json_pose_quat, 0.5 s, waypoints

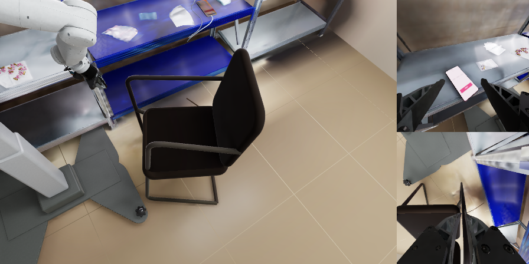R 95 -478 -31, -11 -35 -93, 90 -43 6, 13. L 249 404 135, 75 -30 -59, -36 -93 2, 82. Camera -789 -359 950, 38 -34 -86, -54 -83 9
{"right": {"position": [0.095, -0.478, -0.031], "rotation": [0.123, 0.835, 0.517, -0.142], "gripper": 0.013}, "left": {"position": [0.249, 0.404, 0.135], "rotation": [0.093, 0.877, -0.158, 0.445], "gripper": 0.082}}

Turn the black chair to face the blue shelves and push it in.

{"right": {"position": [0.090, -0.514, -0.029], "rotation": [0.136, 0.802, 0.546, -0.201], "gripper": 0.012}}
